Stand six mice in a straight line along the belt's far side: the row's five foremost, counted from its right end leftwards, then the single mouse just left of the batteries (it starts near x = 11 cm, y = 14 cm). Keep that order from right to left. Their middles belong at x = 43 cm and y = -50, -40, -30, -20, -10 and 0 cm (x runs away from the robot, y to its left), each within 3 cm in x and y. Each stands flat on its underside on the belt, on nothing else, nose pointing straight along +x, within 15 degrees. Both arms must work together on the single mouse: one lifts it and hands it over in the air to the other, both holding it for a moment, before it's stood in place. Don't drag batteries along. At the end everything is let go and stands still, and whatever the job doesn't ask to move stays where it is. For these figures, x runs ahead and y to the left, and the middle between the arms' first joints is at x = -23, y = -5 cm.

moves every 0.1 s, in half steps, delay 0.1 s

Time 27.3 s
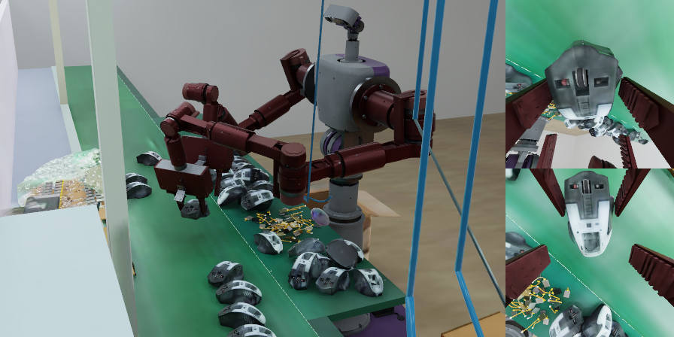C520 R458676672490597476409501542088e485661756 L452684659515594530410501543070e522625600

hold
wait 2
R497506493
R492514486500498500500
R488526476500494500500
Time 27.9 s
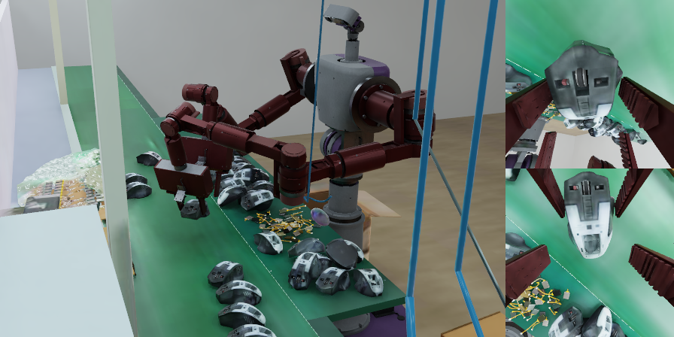C520 R457677671490597476409501541088e485661756 L451684659515594531410501543070e523625600

R485536467500494502500
R490534476
R496528489
R497522493
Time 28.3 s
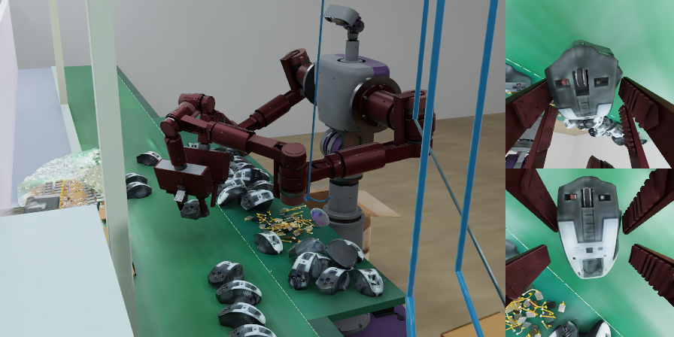C520 R455683666490596475408500539088e486661755 L451684659515594531410501543070e523625600

R497520495
R498510498500500500495
R500502500500500500495
R500500500500500500493
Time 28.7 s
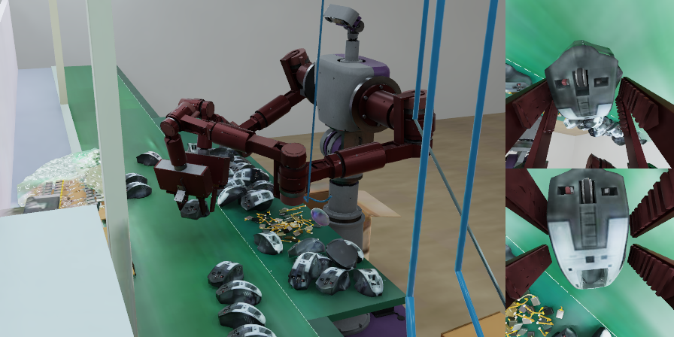C520 R455686665490596476408500539085e487662756 L451684659515594531410501543070e523625600

R500500500500500500493
R500500500500500500493
R500500500500500500493
R500500500500500500493
